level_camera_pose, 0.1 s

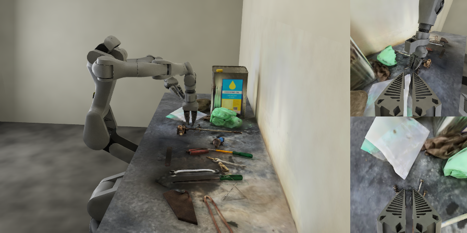R 104 779 2003, 4 98 21, 99 0 -17, 21. L 41 639 2140, 49 58 -65, -80 0 -61, 26. Camera 811, 0 34 94, 100 0 0
R526695751504598521599500483021 L510660785549558435420500439026

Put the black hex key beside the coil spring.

R526694751504598521599500483037
